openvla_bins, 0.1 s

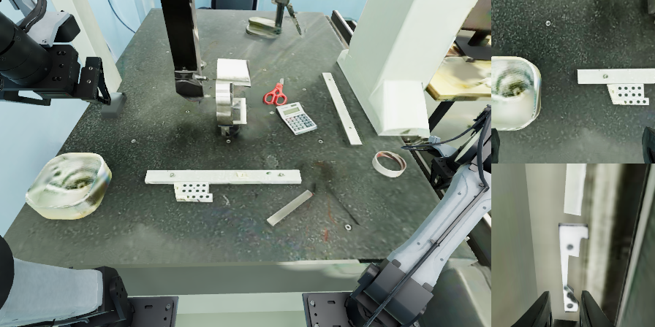R 555 65 726, -8 65 75, 99 0 10, 21. L -284 -109 412, -2 22 98, 100 0 2, 98. Camera 559, 2 -65 -76

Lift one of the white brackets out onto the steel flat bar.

128 128 128 128 128 128 51 128 128 128 128 128 128 255
